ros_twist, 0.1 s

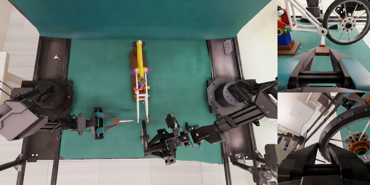R -253 -21 164, -28 94 -19, 61 2 -79, 17. L -134 128 86, 7 -100 0, -100 -7 -2, 27. Camera -150 25 793, 22 -2 -97, 0 -100 2

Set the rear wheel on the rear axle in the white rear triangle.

right_twist: {linear: {x: 0.022, y: 0.002, z: -0.009}, angular: {x: 0.00, y: 0.00, z: 0.00}}
right_gripper: {position: 0.000}
left_twist: {linear: {x: 0.000, y: 0.000, z: 0.000}, angular: {x: 0.00, y: 0.00, z: 0.00}}
left_gripper: {position: 0.000}
